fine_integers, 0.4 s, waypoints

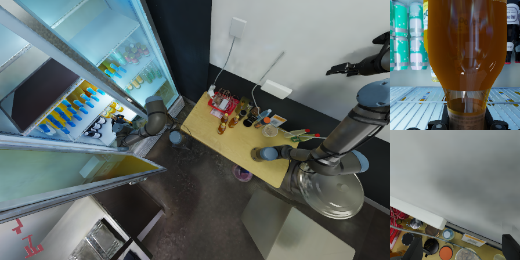R 383 -472 705, 46 2 -89, 3 -100 -1, 88. L 78 1042 314, 42 90 -9, -91 42 0, 35. Camera -145 106 1226, 23 14 -96, 19 -98 -9
38327,-47189,70502,-30355,-400,-7421,8758,7835,104231,31435,-9339,14643,8544,3476

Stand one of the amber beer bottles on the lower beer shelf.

38327,-47182,70504,-30352,-402,-7421,8760,13333,116134,29641,-9335,14657,8549,4
